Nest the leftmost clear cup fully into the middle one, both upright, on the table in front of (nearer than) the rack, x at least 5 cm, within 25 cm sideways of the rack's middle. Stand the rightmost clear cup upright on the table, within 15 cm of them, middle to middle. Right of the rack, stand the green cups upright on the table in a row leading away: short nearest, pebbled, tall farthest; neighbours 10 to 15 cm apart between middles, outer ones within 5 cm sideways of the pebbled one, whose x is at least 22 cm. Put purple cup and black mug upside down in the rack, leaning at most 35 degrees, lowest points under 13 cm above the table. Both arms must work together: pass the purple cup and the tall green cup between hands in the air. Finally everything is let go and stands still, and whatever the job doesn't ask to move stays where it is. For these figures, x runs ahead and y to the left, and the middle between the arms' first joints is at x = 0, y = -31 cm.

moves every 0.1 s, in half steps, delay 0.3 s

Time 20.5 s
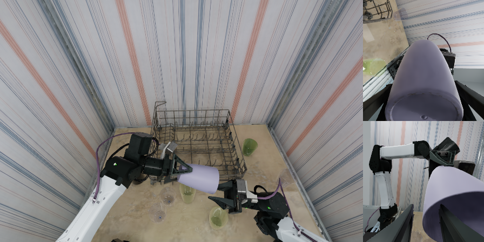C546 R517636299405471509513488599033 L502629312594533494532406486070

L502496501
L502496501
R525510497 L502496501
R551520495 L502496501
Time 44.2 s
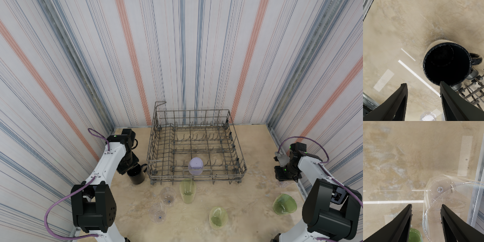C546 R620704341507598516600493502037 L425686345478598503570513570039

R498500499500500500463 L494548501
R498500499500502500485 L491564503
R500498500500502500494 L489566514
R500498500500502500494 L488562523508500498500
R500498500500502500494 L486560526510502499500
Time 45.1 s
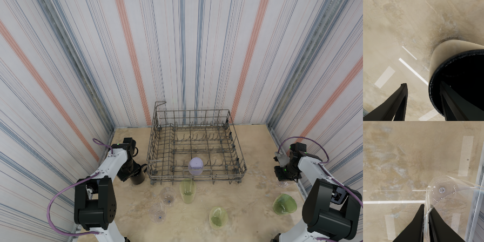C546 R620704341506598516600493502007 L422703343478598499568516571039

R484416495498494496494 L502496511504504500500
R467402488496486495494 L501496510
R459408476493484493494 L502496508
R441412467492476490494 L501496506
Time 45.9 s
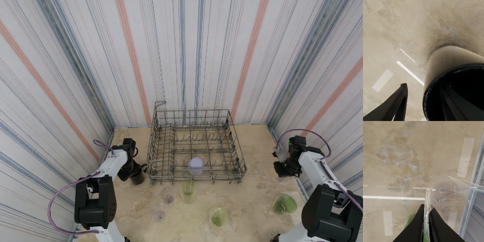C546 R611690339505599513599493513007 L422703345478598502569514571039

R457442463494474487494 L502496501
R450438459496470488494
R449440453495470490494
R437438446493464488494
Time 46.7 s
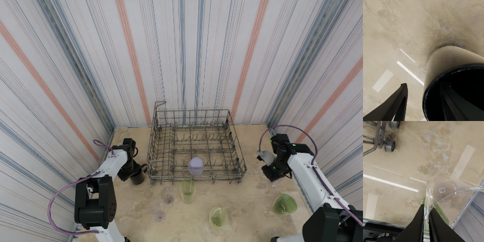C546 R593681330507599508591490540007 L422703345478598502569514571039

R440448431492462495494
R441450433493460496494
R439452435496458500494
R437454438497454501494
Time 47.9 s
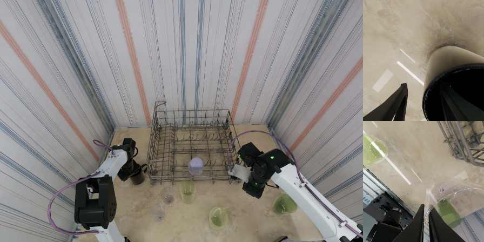C546 R562671312502600505553494585007 L422703345478598502569514571039

R480470473504478505494
R483468475504480505494
R485470476504482505494
R485468476504482505494
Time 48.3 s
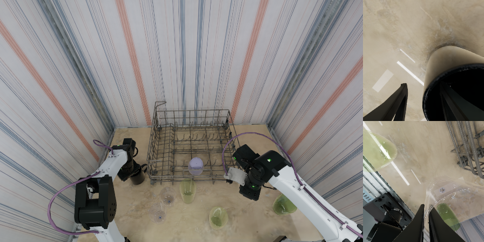C546 R559670311501600506547495588007 L422703345478598502569514571039

R485470476504482505494
R488470478504482505494
R494472480502486504494
R497472482502490504494
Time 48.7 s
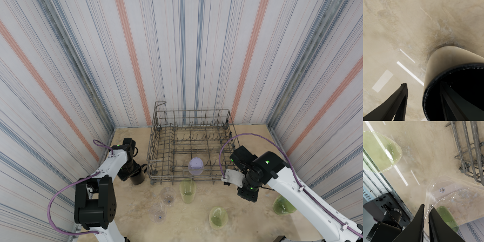C546 R556669310499600506542495591007 L422703345478598503569514571039

R499474483502492504494
R502476482502492504494
R502476482503492502494
R502476482503492502494
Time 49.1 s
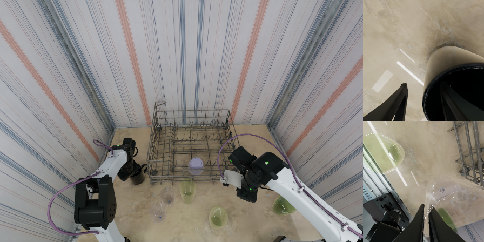C546 R555669309498600506539495592007 L422703345478598503569514571039

R503478485502494501494
R504486491
R503496495
hold
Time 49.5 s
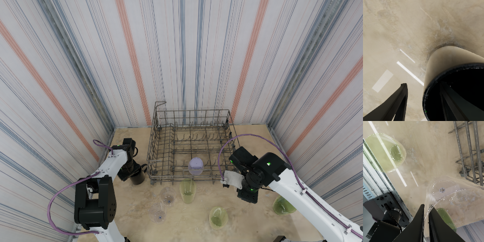C546 R555666308497600508537494593007 L422703345478598503569514571039

hold
hold
hold
R472496492502484504494
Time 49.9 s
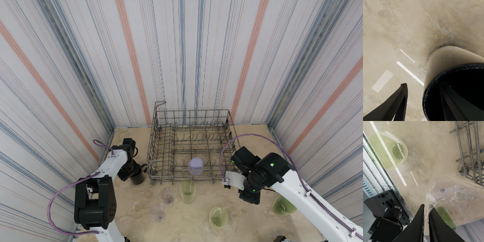C546 R555666307497600507536494593007 L422703345478598503569514571039

R447490483505470508494
R427486477507458512494
R419486479507456514494
R415488484507456514494
R410490488508458517494
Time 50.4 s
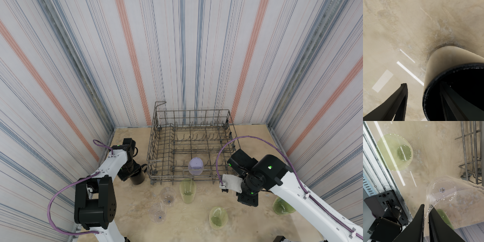C546 R548664302493600507520494598007 L422703345478598503569514571039

R407494490506460516494
R401498491508460517494
R397500491508462517494
R395502490508464517494
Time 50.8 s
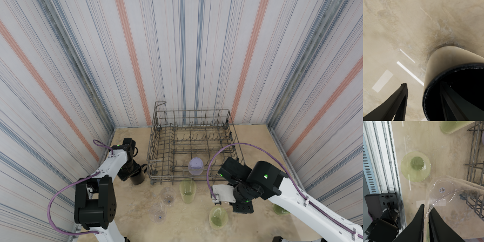C546 R537662297487599506496493600007 L422703345478598503569514571039

R395506490508466517494
R395512490508468517494
R397520491505472515494
R397526491503476514494
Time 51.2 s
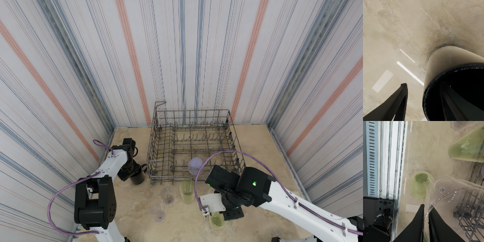C546 R525663292482598504476491597007 L422703345478598503569514571039

R398538492501482510494
R399546490500486507494
R404552493500490507494
R408556496500494507494
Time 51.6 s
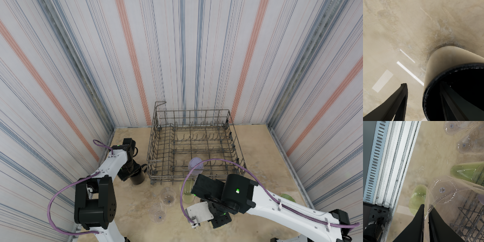C546 R514668288481598501463492593007 L422703345478598503569514571039

R415562500501500506494
R417568499500502504494
R425578502501506503494
R430582505501508503494
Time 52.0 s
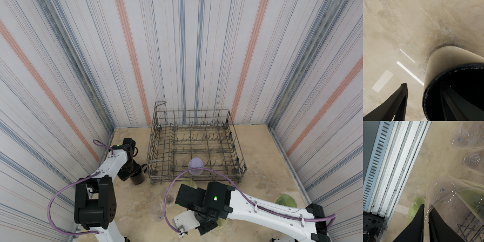C546 R504676285484599499457494590007 L422703345478598503569513571039

R445588508501508506494
R460588507501508503494
R470574509502508504494
R470562509501508506494
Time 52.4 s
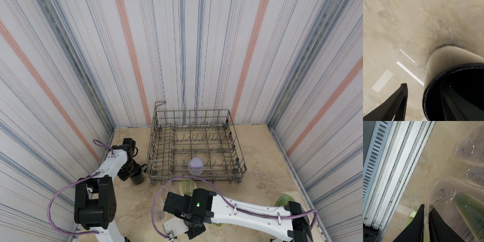C546 R497686284485599498456495590007 L422703345478598503569513571039

R475558510503508507494
R480558509502508504494
R483556508501508503494
R483550508501508503494
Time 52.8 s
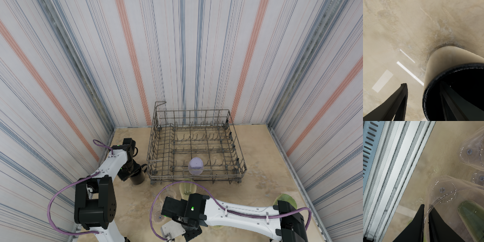C546 R496692284484599498456495590007 L422703345478598503569513571039

R483546508501508503494
R486542507501508503494
R486544507501506503494
R488546507502506501494
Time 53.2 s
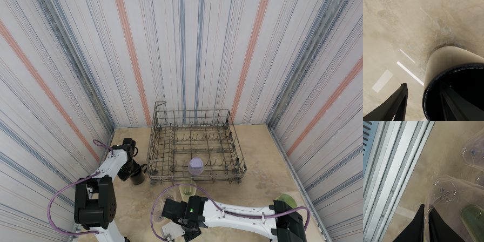C546 R495696284484599498457494590007 L422703345478598503569513571039

R488542507502506501494
R488536507502506501494
R488532507502506501494
R488530507502506501494
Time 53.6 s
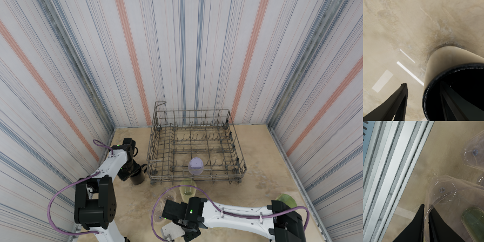C546 R495699284483599498457494590007 L422703345478598503569513571039

R491530506500506500494
R494526506500506500494
R494514506
R495502504
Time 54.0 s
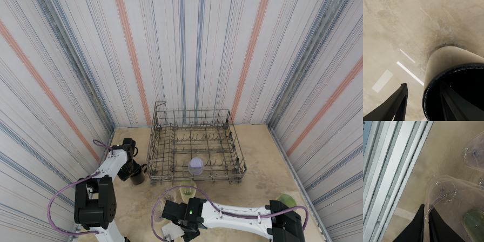C546 R494701284483599499457494590007 L422703345478598503569513571039

R497498505
hold
hold
hold
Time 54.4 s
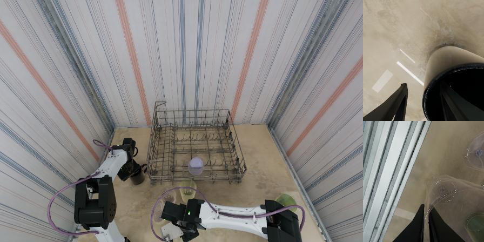C546 R493703285482598499459494591007 L422703345478598503569513571039

R503500502501500498528 L500500500498500499462
R502500501501500498528 L500500500500500500462
R502500501501500498520 L500502500498500499485
L503504499498502499492
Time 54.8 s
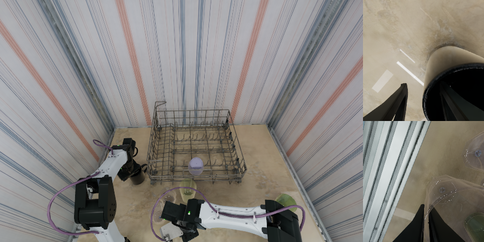C546 R493703285482598499459493591014 L422703345478598503569513571016

L503504499498500499492
L503504499498502499492
R507470500 L501472498
R513440499 L500442500
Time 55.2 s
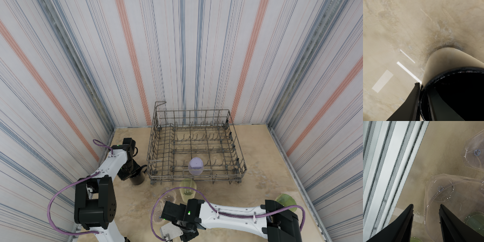C546 R493703285482598500459493591034 L421702345478597503569514571009

R524400499501500503500 L504412505514492497492
R543370496503500507500 L507398507528484494492
R560364496501500510500 L510408499533480493492
R567372495500502512500 L512418500534478491492
R569390497498502511500 L512432510537478490492
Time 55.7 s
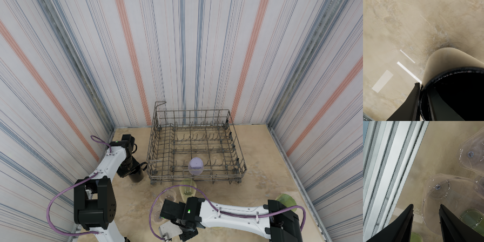C546 R494692285480598500459491591034 L422692346478597507567510573009

R554428497497502505500 L511456512527484491492
R552430497492502509500 L513460513528484490492
R552424497490504515500 L513462513532484487492
R559406500489506521500 L514454516537482486492
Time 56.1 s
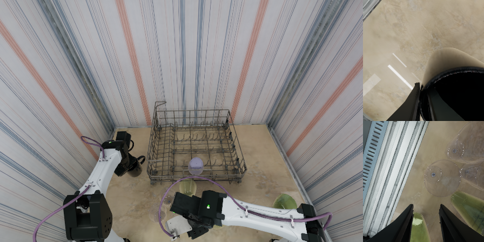C546 R501679285474597503462488592034 L422683346478596517561500579009

R546420494490502520500 L513462518534486488492
R546420494487506520500 L513460527539486487492
R546424499483508522500 L516460531542484486492
R550420504482512524500 L517456532545484486492
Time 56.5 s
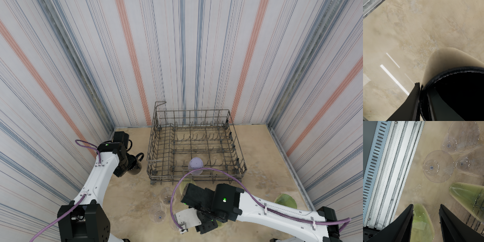C546 R508669287468595502469487594034 L423678344480595524556491583009

R552408507480516532500 L518442538552482481492
R551404506477520535500 L518432542561480479492
R547412511473524535500 L520426543566480476492
R540418511470526535500 L522420547568480475492
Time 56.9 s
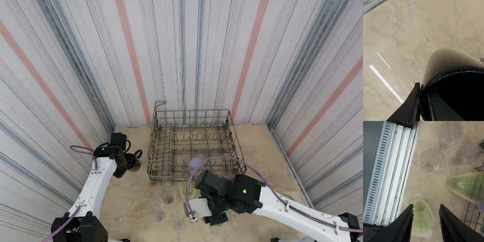C546 R514660291459591500479491597034 L424675344481592533548480585009

R533428512467528533500 L524416551570480472492
R528432511465528532500 L525412554573482471492
R522436510463528531500 L528408553574486469492
R519440507462528533500 L532402554575488468492
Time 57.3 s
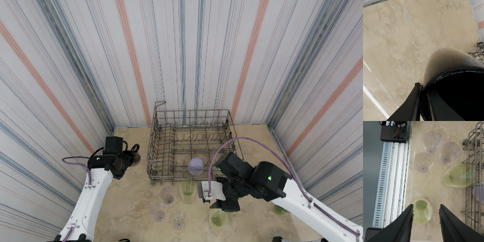C546 R522650299446584498500502600034 L425667344483584552535456583009

R513448509459528531500 L535394553578492467492
R511452512457526530500 L539388554579494465492
R507454514455526530500 L541382550582500465492
R505458515455524530500 L544376550584502466492
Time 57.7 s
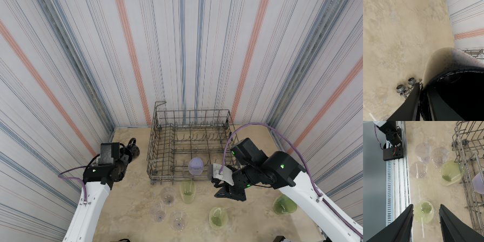C546 R526645304437577497516516597034 L427662345487574566523438575009

R503460514452524531500 L554372546585510467492
R503458514452522531500 L561366542587516468492
R500458514451522533500 L573366538587526472492
R500458514451520533500 L580364530586534477492
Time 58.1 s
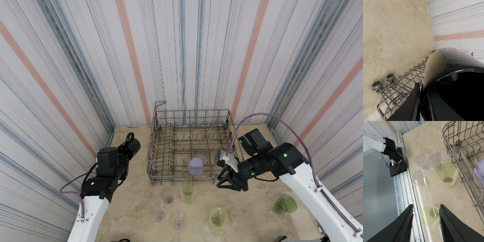C546 R528641311427568494530539587034 L432655346494557582510419557009

R499458513451518533500 L589368524583540485492
R497458515451518533500 L595370515583544489492
R497460515448516533500 L598374506581548495492
R497460512448516533500 L600378500584550499492
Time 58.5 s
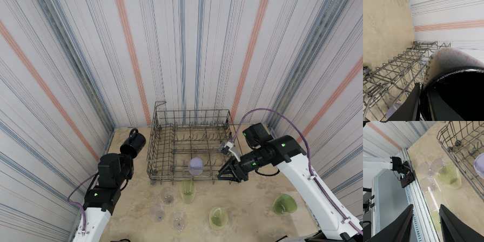C546 R529639316420560491535557574034 L440651348506542591508409541009

R497460512446516532500 L601382491583552503492
R496460509446514532500 L601384484584552506492
R496460509445514531500 L602384475584552509492
R496460509443512530500 L600386469586552510492
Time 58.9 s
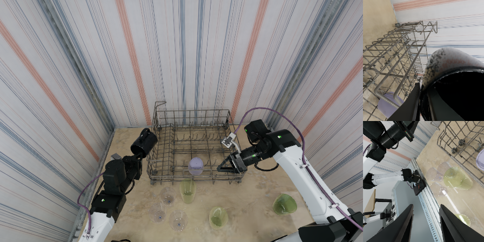C546 R529638321414549487535576555034 L453651348525527593513404524009

R495462504442512527500 L600392462586552510492
R494462501442512524500 L598402458586550510492
R485468493447510520500 L597416453583548511492
R474472488452508519500 L595422444583548508492
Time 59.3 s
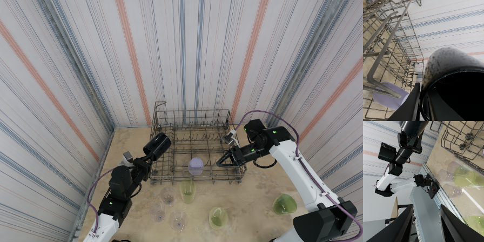C546 R528637325409536482530591529034 L468649345548510587523403499009

R479478489466506516500 L591426440582546505492
R483478489480502516500 L584426435583544503492
R491466487495500516500 L559418445572532499492
R494464484500498514500 L550418444570530495492
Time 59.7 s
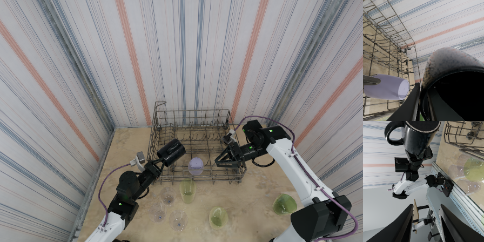C546 R526638325407530480530595506034 L481652341564503577528406480009

R495466482502498515500 L544418445566526493492
R495466482503498514500 L546430444564528493492
R496470483504498512500 L534436451555522492492
R498478489503498509500 L525436454551520490492
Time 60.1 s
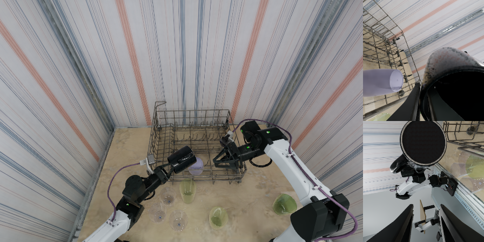C546 R526638326406528480529596502034 L490652336574495567528412462009

R499490494 L521434456550518489492
L522438455548518488492
L521442456545516489492
L518444457544516488492
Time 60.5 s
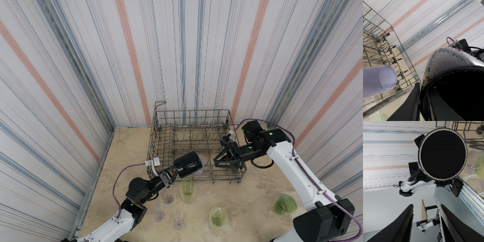C546 R525633324405523480523597504034 L495653333580491560527417451009

L516442460542514486492
L514442459542514486492
L514444459539514487492
L508442462537512486492
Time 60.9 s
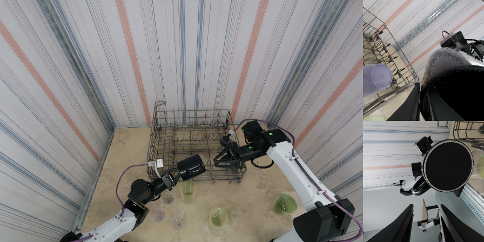C546 R525633324405523480523597504034 L497654331582489556526420447009

L503442466535510487492
L501444469533508486492
L499444471530508486492
L499444471530508486492
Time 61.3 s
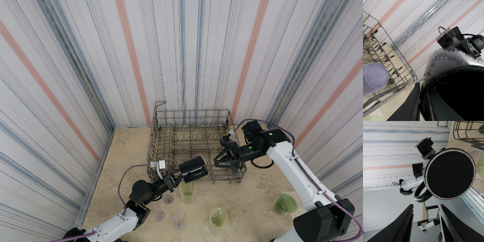C546 R525633324405523480523597504034 L499654330584488553525422443009

L499446471530508486492
L498446473530506486492
L498446477527504487492
L496450483523502486492
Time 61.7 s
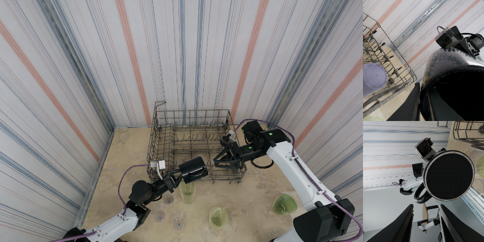C546 R525633324405523480523597504034 L499653329585486551523423441009

L495454490520500487492
L494462494516500489492
L496472495513500491492
L497482498508500495492
